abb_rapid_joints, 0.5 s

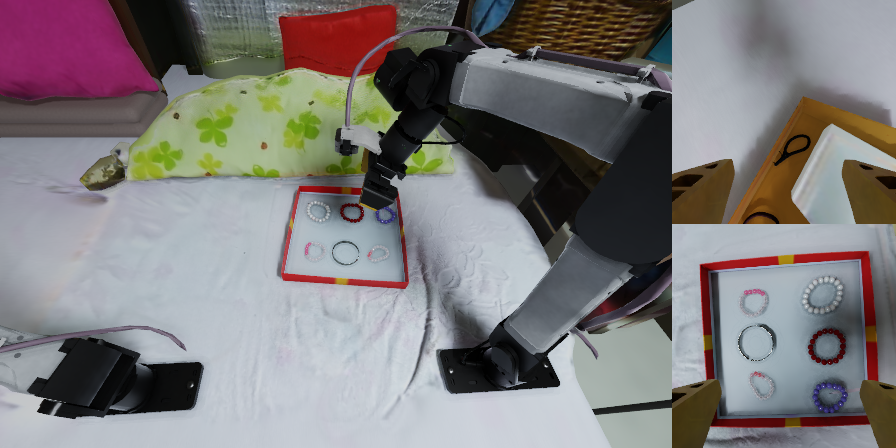R joints 27 99 90 -66 -20 -51, 307 -89 171, 6 42 -91, 99 -16 -1, 93. L joints 77 123 111 -36 13 15, 169 858 170, 37 58 -73, 84 -55 -2, 69. Camera -86 4 542, 62 -6 -78, -6 -100 4
T_ROB_R: MoveAbsJ [26.8,99.5,90.2,-66.1,-20.1,-51.1], vmax, fine, tool0;
T_ROB_R: g_MoveTo 93.3;
T_ROB_L: MoveAbsJ [76.6,122.9,110.8,-36.3,13.3,15.2], vmax, fine, tool0;
T_ROB_L: g_MoveTo 69.2;

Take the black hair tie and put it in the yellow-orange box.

Stop;
